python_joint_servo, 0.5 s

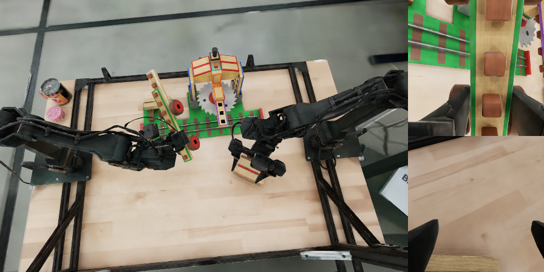R joints 6 77 47 -25 -28 -49, -110 -148 135, -52 45 -72, 50 85 17, 79. L joints -12 94 63 -27 -40 -103, 18 58 153, 52 -54 -65, 1 -76 64, 31. Camera -261 -15 890, 36 -2 -93, -9 -100 -2
right.servo_j([0.098, 1.343, 0.815, -0.432, -0.489, -0.849])
right.gripper.move(0.079)
left.servo_j([-0.205, 1.645, 1.097, -0.472, -0.693, -1.797])
left.gripper.move(0.031)

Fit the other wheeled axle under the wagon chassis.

right.servo_j([0.067, 1.634, 1.155, -1.074, -0.501, -1.911])
right.gripper.move(0.080)
left.servo_j([0.054, 1.861, 1.429, -0.897, -0.363, -2.382])
left.gripper.move(0.000)
